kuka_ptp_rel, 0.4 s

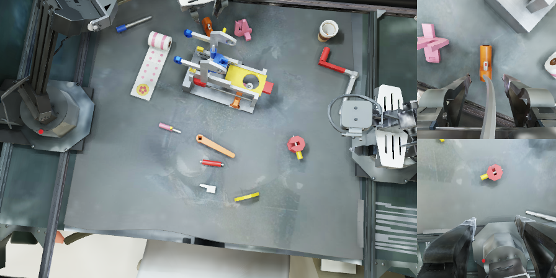R joints 12 -42 32 -3 84 14, -34 -278 247, -1 26 -97, 100 0 -1, 49. L joints 40 37 -24 -1 77 -77, 319 69 69, -2 0 -100, -45 89 1, 47. Camera -196 22 919, 19 1 -98, 9 -100 1

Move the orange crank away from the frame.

R: PTP_REL {A1 0.04, A2 0.05, A3 -0.07, A4 -0.06, A5 0.02, A6 -0.24}
R: GRIP(49.1)
L: PTP_REL {A1 0.03, A2 0.22, A3 -0.23, A4 0.02, A5 0.01, A6 0.01}
L: GRIP(47.2)
